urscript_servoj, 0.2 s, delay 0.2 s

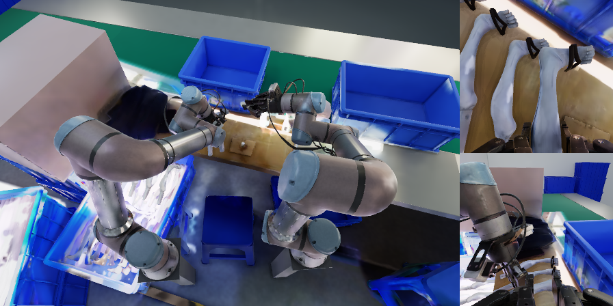R joints 72 -91 125 -148 -28 115, 548 -95 294, 44 78 -44, 88 -48 3, 24. L joints 57 -72 109 -146 -97 -220, 576 47 114, 20 -27 -94, 8 -95 29, 36. Camera -180 22 1066, 53 -3 -85, -7 -100 -1
servoj([1.2629, -1.5844, 2.1883, -2.5910, -0.4921, 2.0140]) # right
rq_move(185) # right
servoj([0.9897, -1.2523, 1.9068, -2.5565, -1.6854, -3.8428]) # left
rq_move(149) # left

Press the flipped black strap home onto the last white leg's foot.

servoj([1.2629, -1.5844, 2.1884, -2.5919, -0.4921, 2.0149]) # right
rq_move(184) # right
servoj([0.9454, -1.2330, 1.9497, -2.6512, -1.6242, -3.8183]) # left
rq_move(197) # left
